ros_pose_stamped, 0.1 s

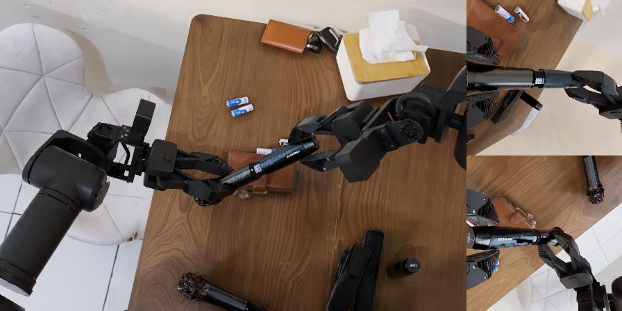R 473 -125 191, 1 59 -80, 67 60 44, 36. L 425 -5 109, -10 -97 -23, -88 -2 48, 38. Camera 177 -31 1041, 31 3 -95, 8 -100 0
right_pose: {position: {x: 0.4725, y: -0.1248, z: 0.1907}, orientation: {x: -0.341, y: -0.887, z: -0.293, w: 0.109}}
right_gripper: {position: 0.0363}
left_pose: {position: {x: 0.4245, y: -0.0052, z: 0.1087}, orientation: {x: 0.654, y: -0.431, z: 0.285, w: 0.552}}
left_gripper: {position: 0.0377}

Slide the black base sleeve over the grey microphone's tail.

right_pose: {position: {x: 0.4683, y: -0.1129, z: 0.1819}, orientation: {x: -0.341, y: -0.887, z: -0.291, w: 0.113}}
right_gripper: {position: 0.0000}
left_pose: {position: {x: 0.4243, y: -0.0054, z: 0.1089}, orientation: {x: 0.653, y: -0.432, z: 0.285, w: 0.553}}
left_gripper: {position: 0.0000}
